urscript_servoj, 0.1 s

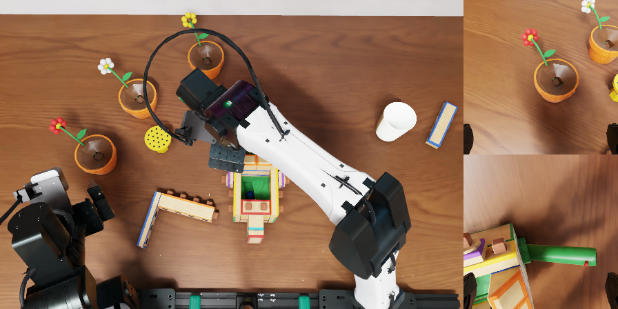R joints 47 117 107 -71 10 -34, 323 32 159, 22 -1 -97, 96 -19 22, 88. L joints 21 25 36 -47 1 0, 193 326 219, 75 30 -58, 37 -93 0, 90. Camera 24 31 901, 34 0 -94, 0 -100 0
servoj([0.8161, 2.0351, 1.8604, -1.2447, 0.1707, -0.5935]) # right
rq_move(7) # right
servoj([0.3724, 0.4392, 0.6226, -0.8192, 0.0172, -0.0060]) # left
rq_move(3) # left

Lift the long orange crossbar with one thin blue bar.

servoj([0.9387, 1.9449, 1.8126, -1.1843, 0.0187, -0.4012]) # right
rq_move(6) # right
servoj([0.3731, 0.4378, 0.6401, -0.8189, 0.0238, -0.0014]) # left
rq_move(1) # left
